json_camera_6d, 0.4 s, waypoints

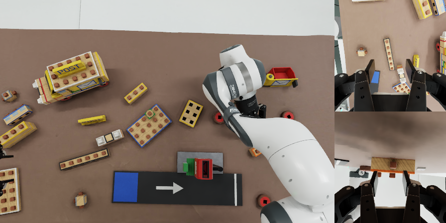R 339 79 838, 39 82 41, 86 -49 16, 43. L -412 148 560, -2 16 99, -12 -98 16, 57. Camera 878, 2 -15 -99
{"right": {"position": [0.339, 0.079, 0.838], "rotation": [-0.332, -0.290, 0.898, 0.858, -0.488, 0.160], "gripper": 0.043}, "left": {"position": [-0.412, 0.148, 0.560], "rotation": [-0.992, 0.117, -0.039, -0.122, -0.980, 0.158], "gripper": 0.057}}

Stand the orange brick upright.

{"right": {"position": [0.360, 0.113, 0.856], "rotation": [-0.268, -0.302, 0.915, 0.867, -0.491, 0.092], "gripper": 0.044}, "left": {"position": [-0.412, 0.148, 0.560], "rotation": [-0.992, 0.117, -0.039, -0.122, -0.980, 0.158], "gripper": 0.057}}
